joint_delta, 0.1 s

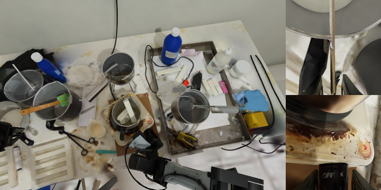R joints 65 108 46 0 51 12, 269 -47 29, 83 -6 -55, 33 -75 57, 39. L joints 34 116 98 -66 19 -30, 370 495 113, 26 -21 -94, 85 -41 33, 24. Camera 180 4 794, 35 -8 -93, -20 -98 1

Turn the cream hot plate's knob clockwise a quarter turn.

R499501504499491495495 L499502496506499499495
